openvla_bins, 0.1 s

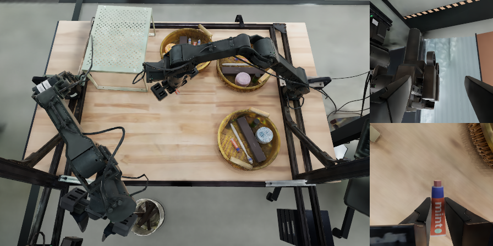R -46 -147 890, -13 12 98, 79 -59 18, 13. L -236 287 572, -31 90 31, 93 36 -11, 56. Camera 854, 0 -34 -94

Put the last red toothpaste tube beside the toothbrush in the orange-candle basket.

128 127 124 128 128 128 29 128 128 128 128 128 128 179
